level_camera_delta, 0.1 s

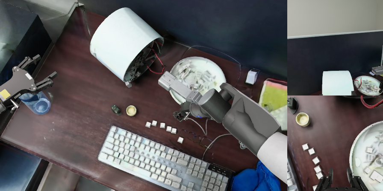R 123 1022 329, -24 94 24, 66 -2 75, 31. L -266 764 364, 71 12 70, 70 1 -71, 65. Camera 1089, 0 94 35, 100 0 0

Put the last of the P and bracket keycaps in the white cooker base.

R503527421485474481501 L500500500500500500501
